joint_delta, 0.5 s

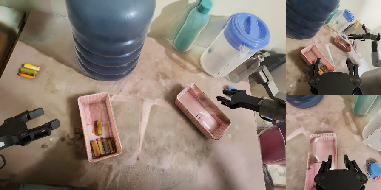R joints 8 33 -1 -115 -9 59 65, 439 -185 135, 49 51 -71, 73 -68 1, 34. L joints 69 33 -74 -120 -71 46 -67, 229 358 270, 66 -68 -32, -43 -68 59, 72. Camera 118 219 706, 42 -15 -89, 8 -98 21

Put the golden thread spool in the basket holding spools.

R500500500500500500500501 L272632763669650445794501
